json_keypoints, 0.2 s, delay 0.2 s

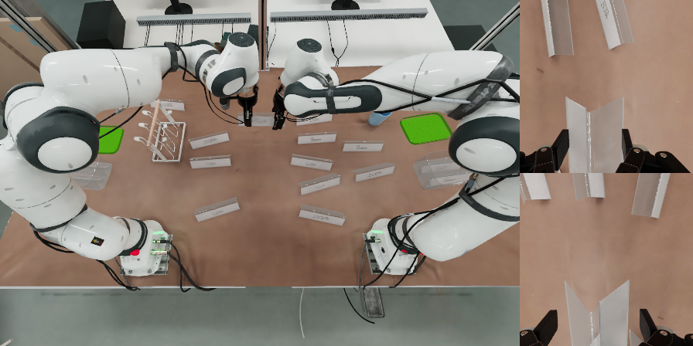R 466 -36 200, 0 20 -98, -100 1 1, 88. L 467 72 211, 0 1 -100, 100 -1 0, 60. Camera -53 22 936, 35 1 -94, -1 -100 -1
{"right": {"points": [466.3, -60.7, 317.8, 520.0, -37.0, 200.0, 412.0, -35.4, 200.7]}, "left": {"points": [467.5, 70.7, 331.4, 507.4, 71.5, 211.3, 427.0, 72.5, 211.5]}}

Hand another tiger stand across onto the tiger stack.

{"right": {"points": [466.3, -60.7, 317.9, 499.5, -36.7, 200.2, 432.5, -35.7, 200.6]}, "left": {"points": [468.5, 69.9, 330.9, 488.4, 70.3, 210.9, 448.9, 70.9, 210.9]}}
